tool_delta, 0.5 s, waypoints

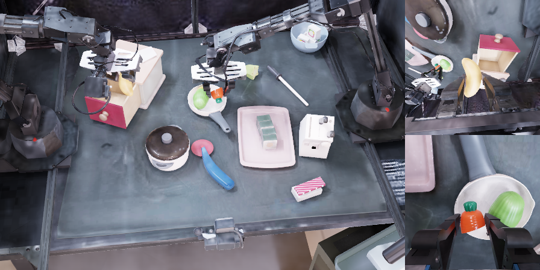R 38 1050 1045, -2 98 20, -100 0 -9, 33. L -205 911 961, 21 95 25, -96 14 25, 31. Camera 1093, 0 76 65, 100 1 0

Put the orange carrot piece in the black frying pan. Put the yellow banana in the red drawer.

R502500502499500498486 L482563515489495517480
